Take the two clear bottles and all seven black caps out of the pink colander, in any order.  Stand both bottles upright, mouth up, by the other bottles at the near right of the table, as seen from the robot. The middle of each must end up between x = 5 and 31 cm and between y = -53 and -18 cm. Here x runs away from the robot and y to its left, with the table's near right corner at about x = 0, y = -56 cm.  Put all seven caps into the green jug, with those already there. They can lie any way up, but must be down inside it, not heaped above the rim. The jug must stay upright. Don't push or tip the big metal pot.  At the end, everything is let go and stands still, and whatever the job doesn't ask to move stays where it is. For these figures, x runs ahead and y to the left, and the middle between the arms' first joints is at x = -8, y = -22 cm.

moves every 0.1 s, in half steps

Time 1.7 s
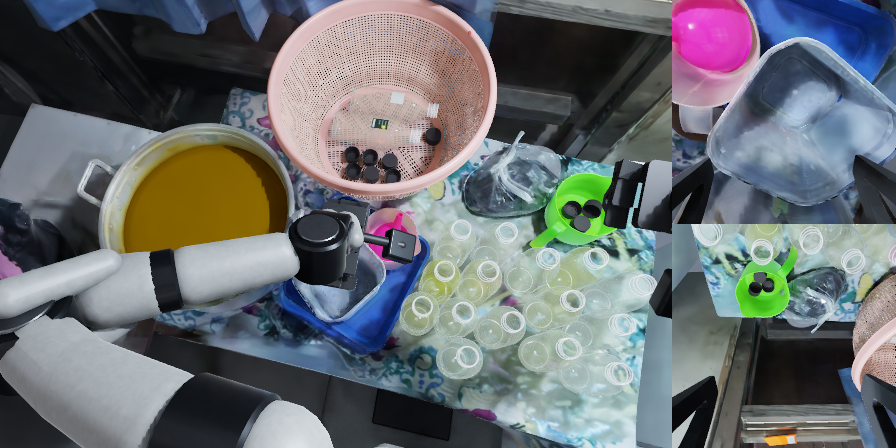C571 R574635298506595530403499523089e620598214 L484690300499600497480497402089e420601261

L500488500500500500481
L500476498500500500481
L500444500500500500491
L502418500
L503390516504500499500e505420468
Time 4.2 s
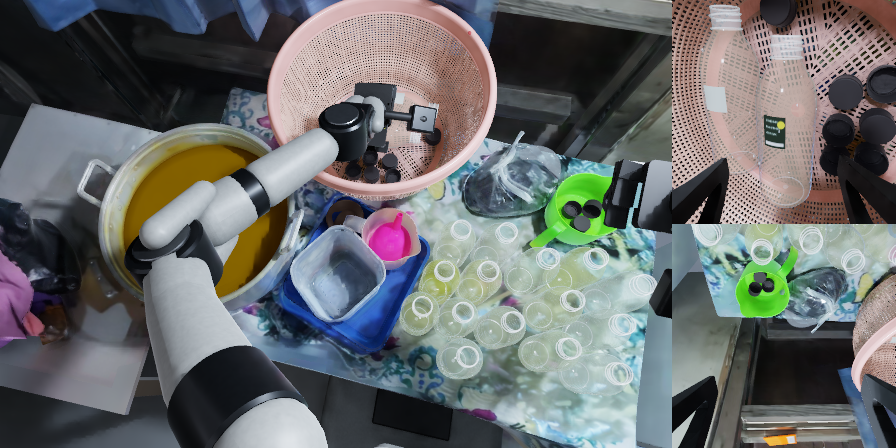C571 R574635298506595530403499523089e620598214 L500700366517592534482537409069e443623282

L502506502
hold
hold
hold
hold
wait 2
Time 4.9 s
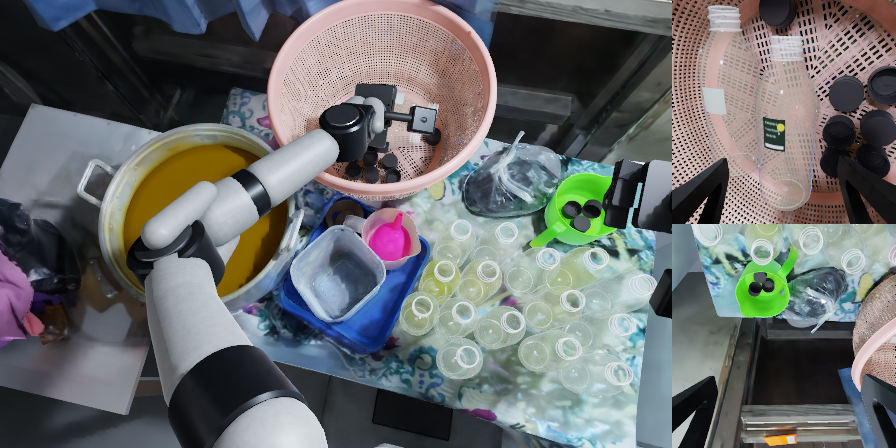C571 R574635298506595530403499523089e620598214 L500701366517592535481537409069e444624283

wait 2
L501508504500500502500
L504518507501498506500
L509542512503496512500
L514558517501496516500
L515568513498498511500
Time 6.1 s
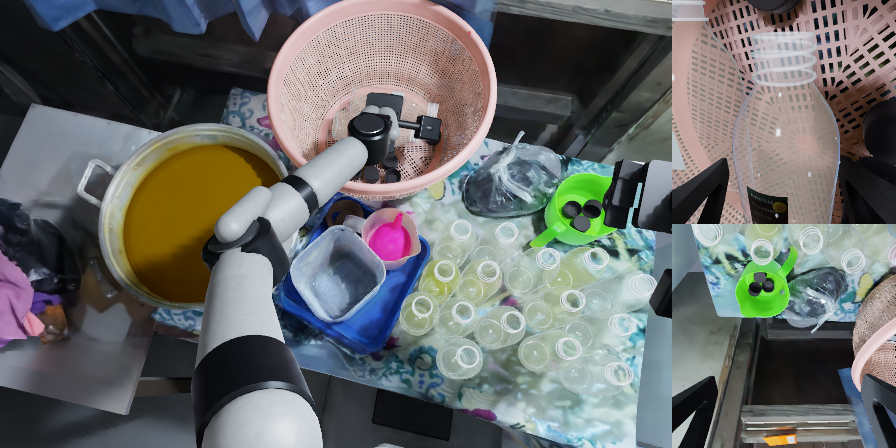C571 R574635298506595530403499523089e620598214 L502719374507593536480537409069e459634286

L504508501
hold
hold
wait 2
R500500500500500500495 L500500500500500500495
R500500500500500500495 L500500500500500500495
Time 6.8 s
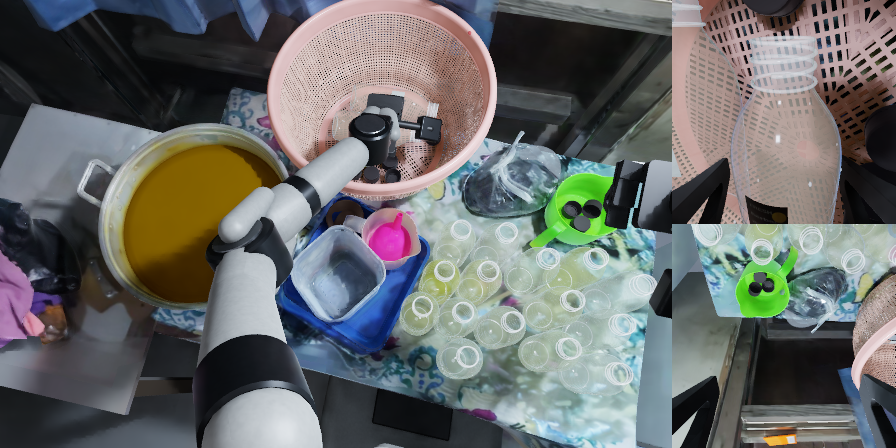C571 R574635298506595530403499523087e620598214 L503720374507593536480537409068e460635286

R500500500500500500490 L500500500500500500490
R500500500500500500490 L500500500500500500490
R500500500500500500490 L500500500500500500490
R500500500500500500490 L500500500500500500490
R500500500500500500490 L500500500500500500495
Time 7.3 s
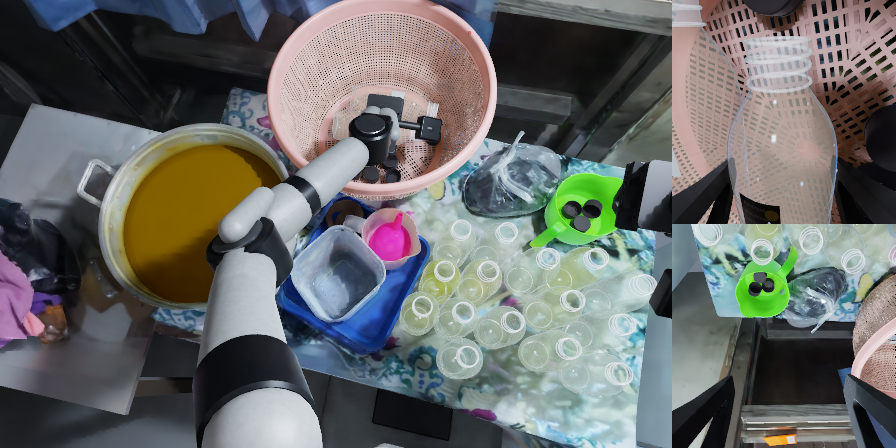C571 R574635298506595530403499523065e620598214 L503720374507593536480537409060e460635286

R500500500500500500490 L500500500500500500495
R500500500500500500490 L500500500500500500495
R500500500500500500490 L500500500500500500505
R500500500500500500494
hold
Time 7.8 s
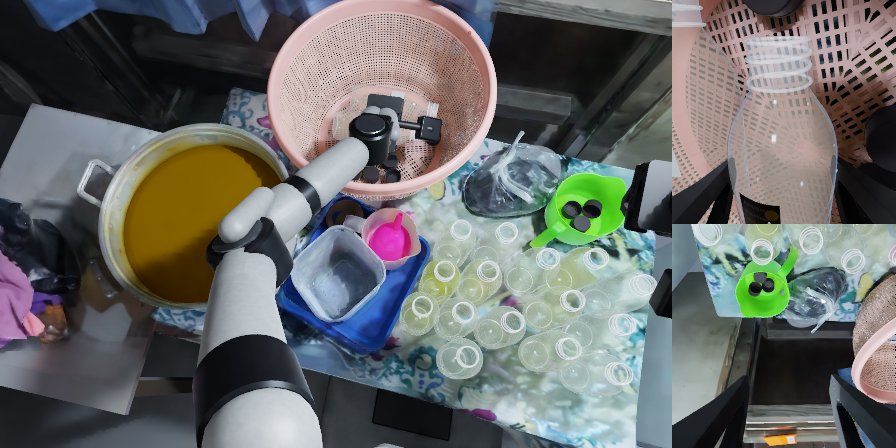C571 R574635298506595530403499523050e620598214 L503720374507593536480537409060e460635286

hold
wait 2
L495490497
L492480493
L487462486
Re492472491 L480446484
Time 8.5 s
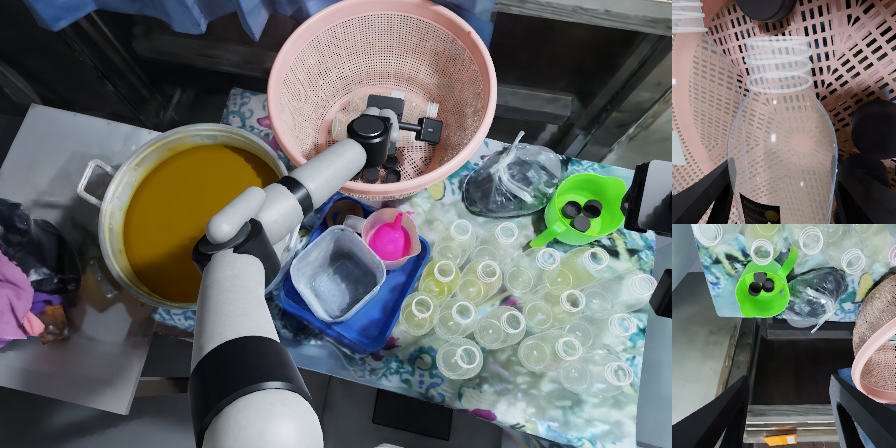C571 R574636298505596529403499522050e620597214 L503716371508593536479537410060e455632285

Re492468491 L477418480
R505490503 L478400474500498500500
R503490505 L482380475496498493500
R502498502 L487370476493498487500
R502498502e495480495 L492364481490498482500
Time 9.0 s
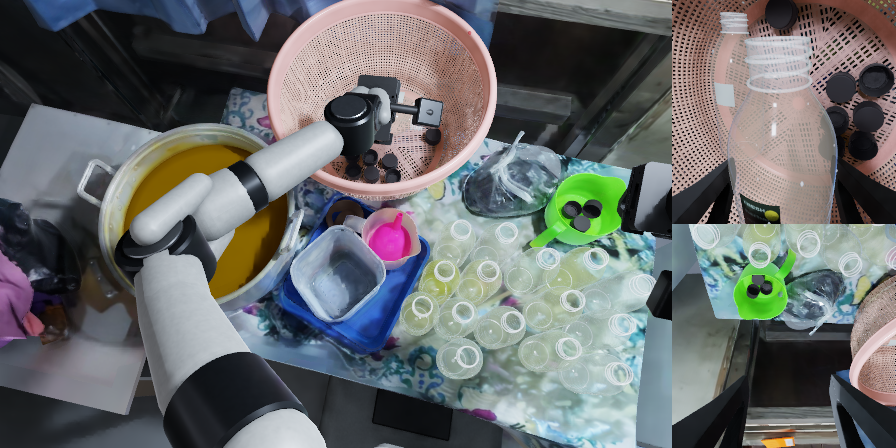C571 R573636297505596529403498522050e619594213 L501690364515593533482535408060e441617282

Re492478493 L501362484489498478500
R496488511497506507500 L514370470486500474500
R486482519493510516500 L529380453483502469500
R468480531482520532500 L545400431479502461500
R454474543475528544500e490518557 L553418415477502458500
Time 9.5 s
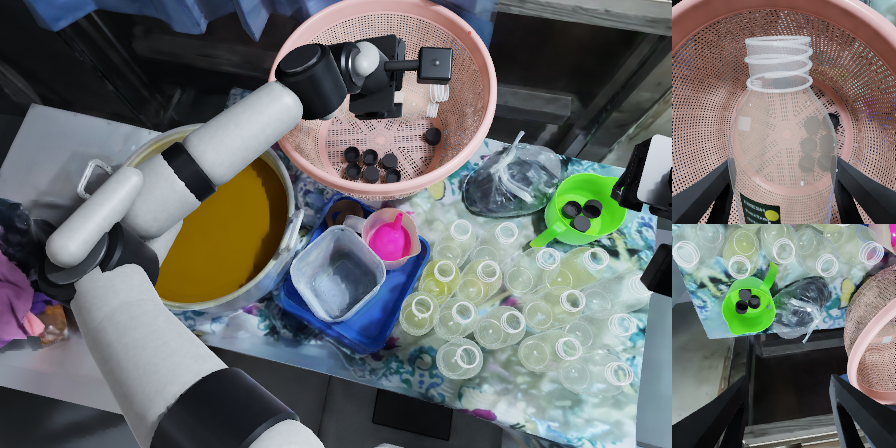C571 R570634302492598519407486535050e618596218 L510659353543588519491525404060e432606276

R448466552474532549500e484506559 L561448403477502458500
R446458552476532548500 L562474399475500458500
R444460553476530548500 L557492402476500462500
R445474551472530549500 L553494413478500466500
R439500540476526540500e484506538 L548492426482500471500
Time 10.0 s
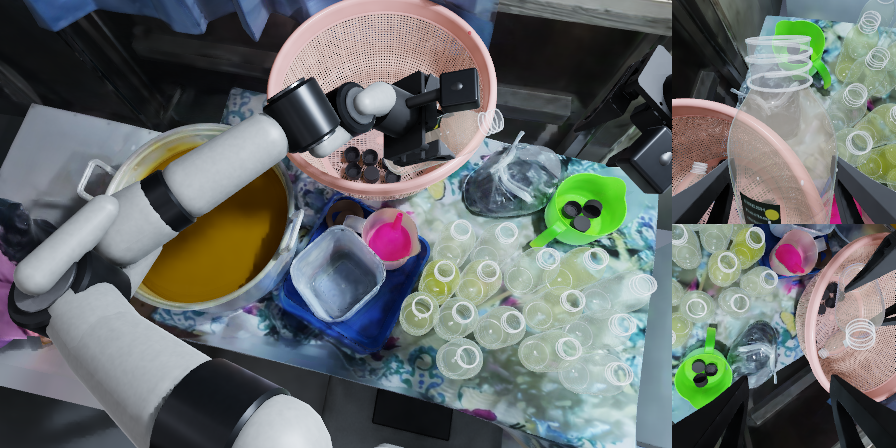C571 R557627315454589504434463566050e615600231 L526652330571570504496509400060e425607271

R435516532482520532500e485502528 L543492434484502475500
R449522519492510518500 L534492448490502480500
R464524514498504509500 L526494458490500484500
R478524505 L516496470492500490500
R484520499 L510496478494502493500
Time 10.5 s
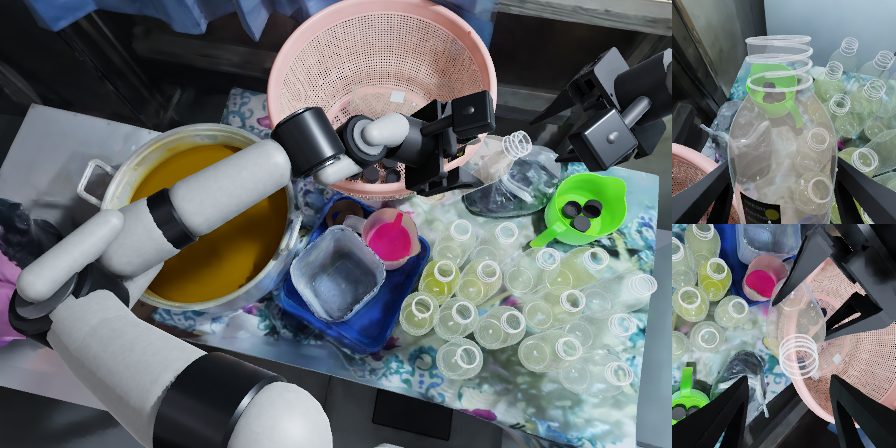C571 R547631318444583502444460572050e613602235 L533651320581559498497502400060e423610269

R490512500 L505498487
R494508499e498494500 L502498491
R496506499e498492498 L502498491
L502498491
R501492504 L502498491
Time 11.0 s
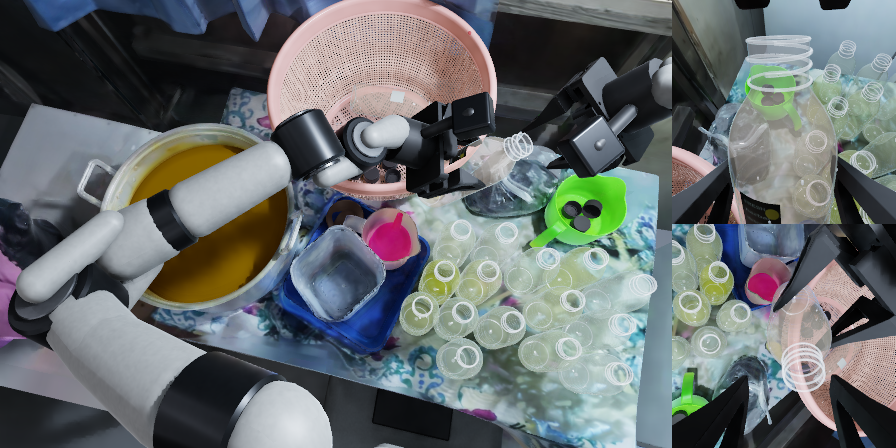C571 R546634318444583501444461573050e612602236 L533650320581558498496502400060e423611269

R500494502 L500498492
R500496502 L502498491
R498496502 L501500496
R498494502
R498494502
R498496502
R500496502
R500496502
R495500505
R491506506
R489512506
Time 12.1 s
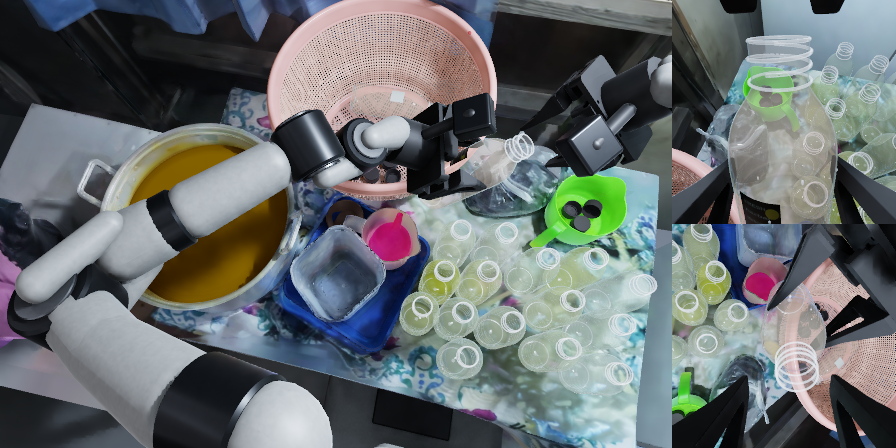C571 R545634318444583502444460572050e612602236 L533650319582558497496501400060e423610269

R487516507
R485520505
R485520505
R485524505
R485524505
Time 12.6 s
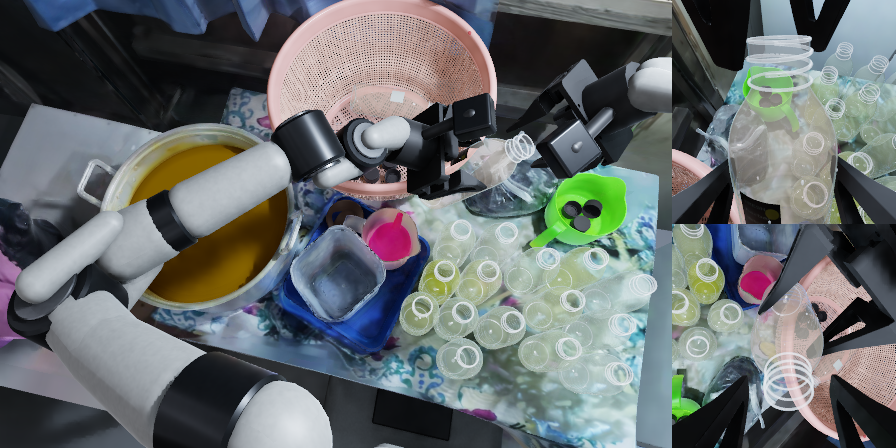C571 R542638320444583502443459572050e611604238 L533650319582558497496501400060e423610269

R486518503e495500507
R491514504e497496505
R497508505
R497496505
R499494504
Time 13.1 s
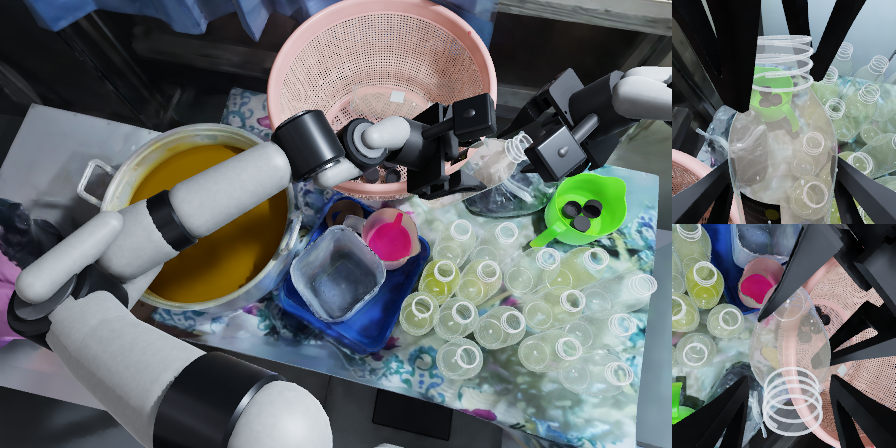C571 R540641320443582501444460573050e611604239 L533650319582558497496501400060e423610269

R499496504
R500496502
R500498502
R498496502
R498496502
R499496504
R499496504
R500498502
hold
R501496504
R498496502502502500495
R500498502502502500495
R500498502502500500490
R498498500500500500490
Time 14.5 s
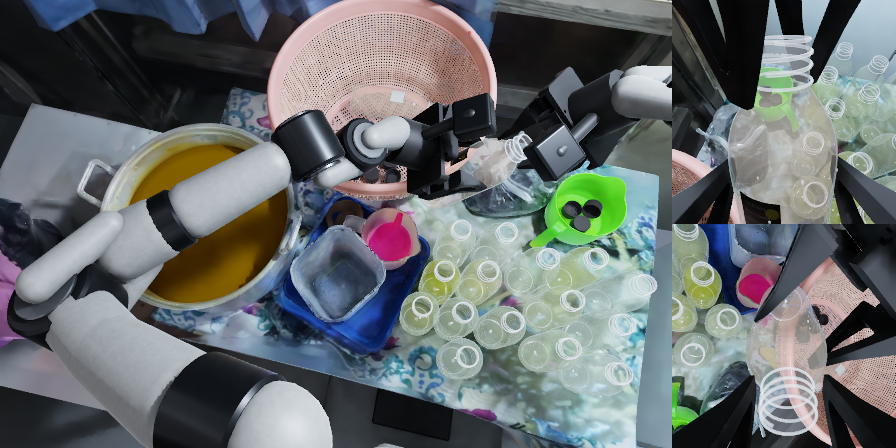C571 R540641320443582502444460572038e611604239 L533650319582558497496501400060e423610269

R498498502500500500490
R500498502500500500490
R500498502502500500490
R500498502502500500490
R500498502500500500490
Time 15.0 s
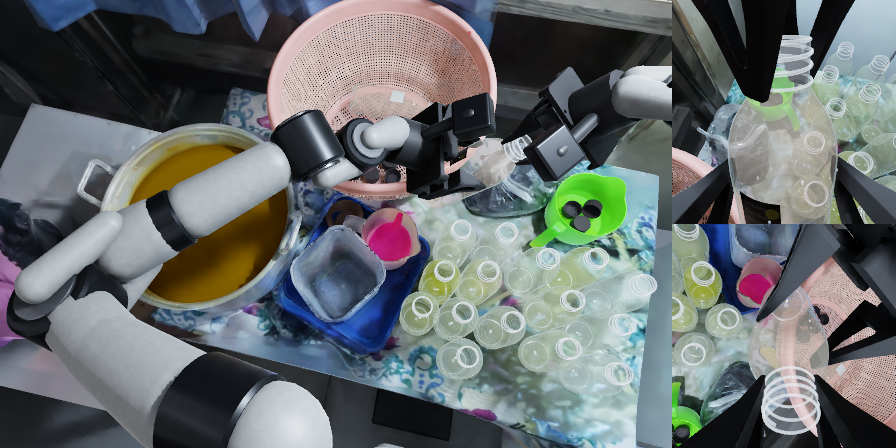C571 R540641320443582502444460573028e611604239 L533650319582558498496501400060e423610269

R500498502500500500490
R502500502500500500495
R500498502502500500495
R500498502502500500495
R500498502500500500505
R500498502
hold
